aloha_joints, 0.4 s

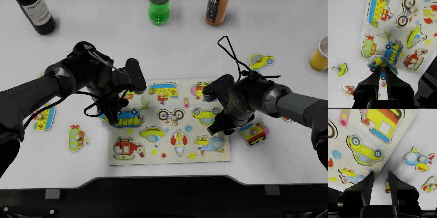R joints 32 107 -49 -2 37 -1, 252 -164 18, 0 0 -100, 53 -85 0, 34. L joints -32 107 -64 0 49 40, 290 131 61, 0 -1 -100, -95 -33 0, 12. Camera 5 1 853, 32 0 -95, 0 -100 0
[-0.554, 1.865, -1.117, 0.005, 0.857, 0.699, 0.12, 0.554, 1.874, -0.858, -0.038, 0.648, -0.014, 0.34]

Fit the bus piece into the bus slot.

[-0.674, 1.896, -1.146, 0.034, 0.846, 1.504, 0.00, 0.558, 1.907, -0.848, -0.037, 0.636, -0.010, 0.34]
